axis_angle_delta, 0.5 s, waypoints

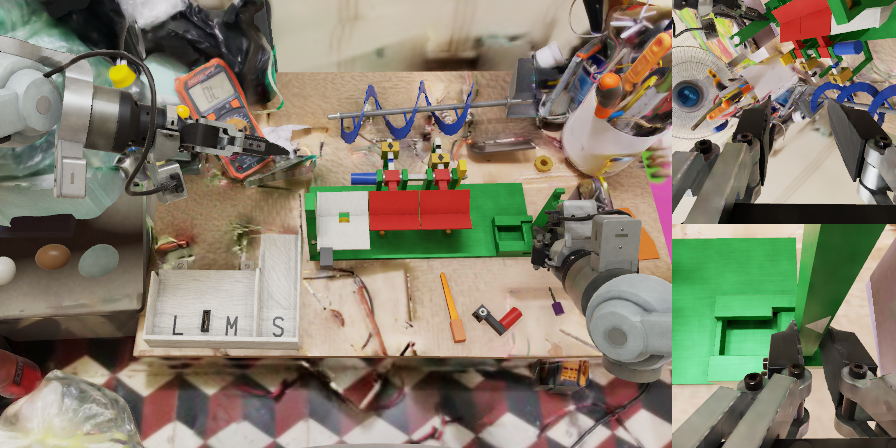R 488 -256 45, 70 2 -71, 3 -100 0, 12. L 504 130 231, 12 -87 -49, 50 48 -72, 35. Camera 103 46 844, 44 1 -90, 1 -100 -1

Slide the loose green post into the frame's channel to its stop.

right position: 0.0 0.9 -0.1; rotation: 0.77 -0.14 -0.62 0.2; gripper: 0.0
left position: 0.0 0.0 0.0; gripper: 3.6
